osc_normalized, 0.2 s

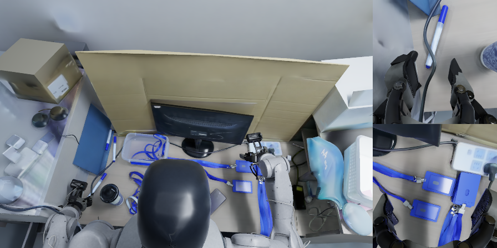R 464 -350 212, 57 15 -81, 26 -96 1, 121. L 218 468 119, 66 3 -75, -12 -98 -15, 41. Camera 2 -38 1338, 47 3 -88, 7 -100 1

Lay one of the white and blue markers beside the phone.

[0.000, 0.000, 0.000, 0.000, 0.000, 0.000, -1.00, 0.234, -0.029, -0.099, 0.100, 0.099, -0.155, 0.42]
